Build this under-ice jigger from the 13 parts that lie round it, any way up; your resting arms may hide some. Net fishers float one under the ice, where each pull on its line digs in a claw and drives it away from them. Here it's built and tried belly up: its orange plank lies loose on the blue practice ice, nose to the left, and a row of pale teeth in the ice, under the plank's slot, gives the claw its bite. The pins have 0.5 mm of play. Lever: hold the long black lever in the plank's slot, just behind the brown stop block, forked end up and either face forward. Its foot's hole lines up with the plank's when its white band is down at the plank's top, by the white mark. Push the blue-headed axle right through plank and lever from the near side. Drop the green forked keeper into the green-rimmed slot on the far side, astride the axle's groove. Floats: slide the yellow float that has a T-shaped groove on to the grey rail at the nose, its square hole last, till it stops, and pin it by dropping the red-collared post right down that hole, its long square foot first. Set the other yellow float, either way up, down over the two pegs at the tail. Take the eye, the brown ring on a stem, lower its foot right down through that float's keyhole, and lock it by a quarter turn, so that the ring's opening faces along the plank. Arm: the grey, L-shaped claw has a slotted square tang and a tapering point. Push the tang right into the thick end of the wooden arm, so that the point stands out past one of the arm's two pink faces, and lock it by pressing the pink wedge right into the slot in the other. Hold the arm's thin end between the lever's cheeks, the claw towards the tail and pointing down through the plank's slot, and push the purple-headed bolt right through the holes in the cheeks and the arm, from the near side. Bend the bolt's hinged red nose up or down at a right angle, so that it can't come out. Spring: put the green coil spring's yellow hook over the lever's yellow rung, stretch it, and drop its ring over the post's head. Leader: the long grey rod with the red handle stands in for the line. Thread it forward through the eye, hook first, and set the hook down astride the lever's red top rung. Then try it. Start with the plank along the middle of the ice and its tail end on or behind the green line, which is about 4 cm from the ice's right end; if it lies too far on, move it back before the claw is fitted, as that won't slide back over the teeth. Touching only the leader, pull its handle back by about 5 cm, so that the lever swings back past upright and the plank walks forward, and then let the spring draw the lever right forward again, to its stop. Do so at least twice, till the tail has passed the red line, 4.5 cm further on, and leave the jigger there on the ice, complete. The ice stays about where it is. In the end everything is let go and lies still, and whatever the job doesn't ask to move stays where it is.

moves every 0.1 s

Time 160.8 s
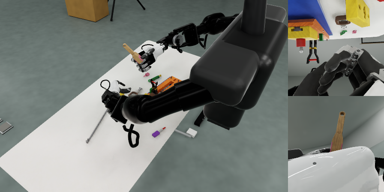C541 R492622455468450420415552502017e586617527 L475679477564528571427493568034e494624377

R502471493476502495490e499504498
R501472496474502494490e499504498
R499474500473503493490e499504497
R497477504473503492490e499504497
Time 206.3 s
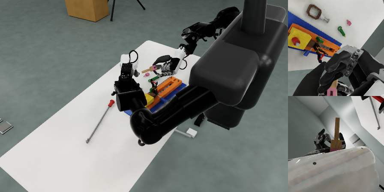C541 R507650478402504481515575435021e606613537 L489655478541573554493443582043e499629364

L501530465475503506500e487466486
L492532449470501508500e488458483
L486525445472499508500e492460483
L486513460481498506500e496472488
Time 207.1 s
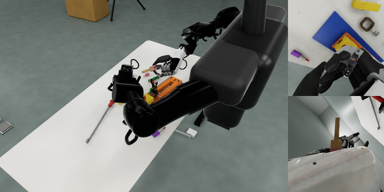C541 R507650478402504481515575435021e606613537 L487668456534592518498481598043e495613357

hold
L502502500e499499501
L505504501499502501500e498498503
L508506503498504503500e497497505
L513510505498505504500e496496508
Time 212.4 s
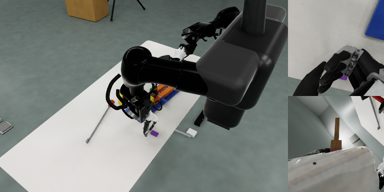C541 R507650478402504481515575435021e606613537 L500705423505597477548518586043e490588387

L494491494500499501500
L498482497
L504484500505499505500e501489483
L507491501509498509500e500497483
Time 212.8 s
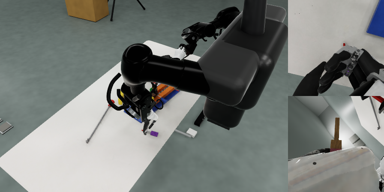C541 R507650478402504481515575435021e606613537 L500700422499598482547517587043e490585383

L511496499508497507500
L511498497506498506496
L510499497507498506500
L510500497506498505500
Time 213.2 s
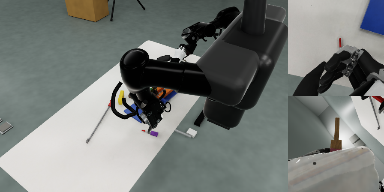C541 R507650478402504481515575435021e606613537 L504699423489599493543511589043e490587380

L508501496505498504500
L507501497505499504500
L507501497504499504500
L510498505501500502500
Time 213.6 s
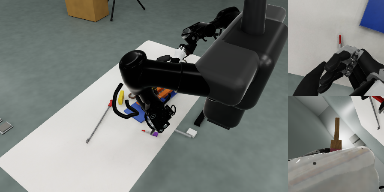C541 R507650478402504481515575435021e606613537 L507699422483599498541509591043e490590383

L505499501
L501501498
hold
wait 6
L501502501500498498492
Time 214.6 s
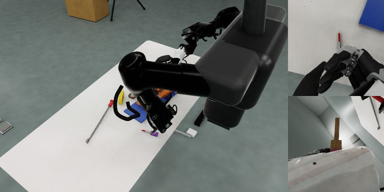C541 R507650478402504481515575435021e606613537 L508699422484599498540509591042e489591381

L502503501500496496492
L503504500500496495500e499506482
L502504500500496495500e500507478
L500505496500495495500
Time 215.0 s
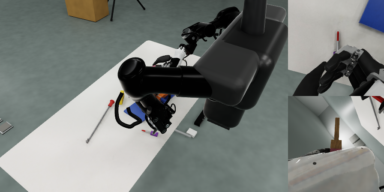C541 R507650478402504481515575435021e606613537 L508700423490599498535506593038e489593377

L501504499500495495500
L502504500500495495500
L503503500500496495500e501506488
L502503500500498497500e501506486
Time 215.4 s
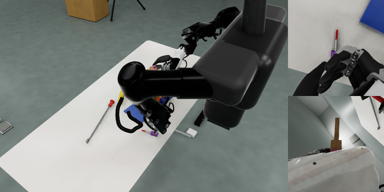C541 R507650478402504481515575435021e606613537 L509701424497600498530503595038e489595374

L500504496499496497500
L502504498500496496500
L503504501501496495500
L503504500500496495500
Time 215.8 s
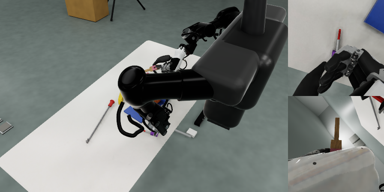C541 R507650478402504481515575435021e606613537 L510703423503600498525501597038e489596372

L502503500500497497500
Le501503493
Le501502494
L501501497
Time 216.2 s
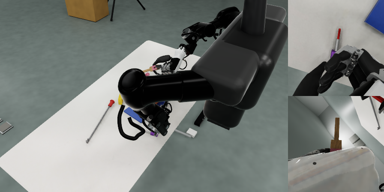C541 R507650478402504481515575435021e606613537 L510703424504600499523500597038e490597370

hold
hold
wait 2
L500501500
L500503500
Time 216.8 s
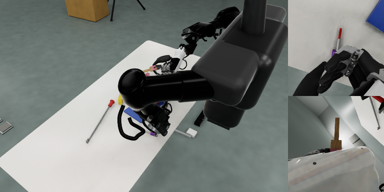C541 R507650478402504481515575435021e606613537 L510704423504600498523501597038e490598370

L500504500
L501504501
L501504501
L501503501
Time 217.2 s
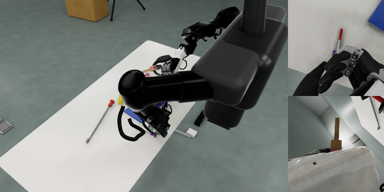C541 R507650478402504481515575435021e606613537 L510705423504600498522501597038e489599371

L501503501
L501504501e501506495
L501504501500499499500e501507494
L500506497
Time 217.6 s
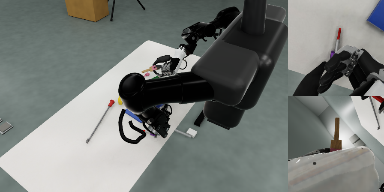C541 R507650478402504481515575435021e606613537 L510706423505600498522501597038e490601370

L499505499
L500503500
hold
hold
hold
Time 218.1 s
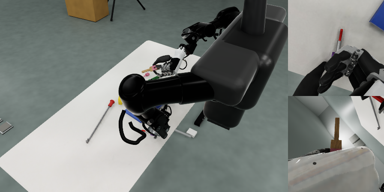C541 R507650478402504481515575435021e606613537 L510707423505600498522501598037e490601370

L501501501500500500466
L501501501500500500466
L500500500500500500486
L500500500500500500486
L500500500500500500486
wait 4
L500488500
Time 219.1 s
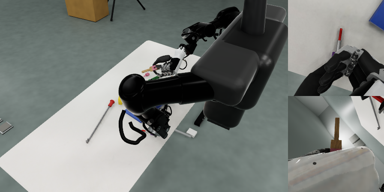C541 R507650478402504481515575435021e606613537 L511707423505600498522501598019e490601369

L500477500
L497471501
L496470501
L496469501
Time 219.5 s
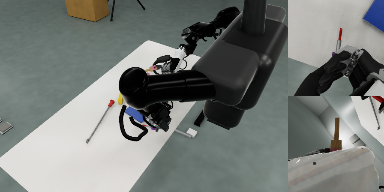C541 R507650478402504481515575435021e606613537 L511696423506600497522501597019e491592365

L496469501
L496481502
L497492502
hold
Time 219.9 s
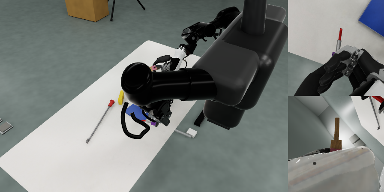C541 R507650478402504481515575435021e606613537 L510690423505600498522501598019e493587362

hold
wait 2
L496502499499500501490e500500501
L485508498495501504490e498500507
L470515497490501507490e496500515
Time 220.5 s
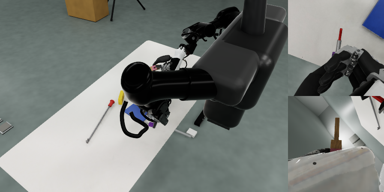C541 R507650478402504481515575435021e606613537 L506692422502600492522507597019e492587364

L457517499486502510490e494500523
L447515501483501512490e494500530
L443510506482498512490e495500535
L444503513482496510490e497500539
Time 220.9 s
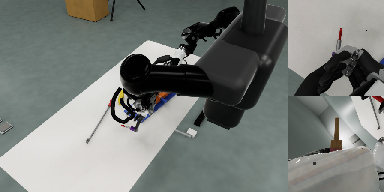C541 R507650478402504481515575435021e606613537 L484698422488594467515534593019e490587375

L450495519483494508490e499501542
L460488526485491506490e502500543
L475484531487489502490e504501543
L490481535490489499490e507501541
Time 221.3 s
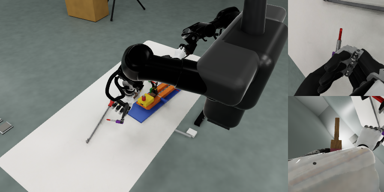C541 R507650478402504481515575435021e606613537 L470692431491584446499554584019e491587391

L504481536493489496490e509501537
L513482535496489494490e509501532
L518484531497491493490e509501527
L517488525498494494490e508501521
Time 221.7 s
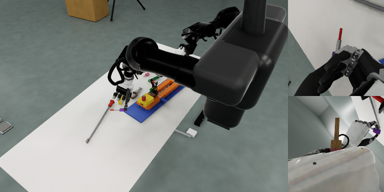C541 R507650478402504481515575435021e606613537 L474685443507580441491560580019e494588402

L512493516499497496490e505500513
L506497508e502500506
L502499503
hold
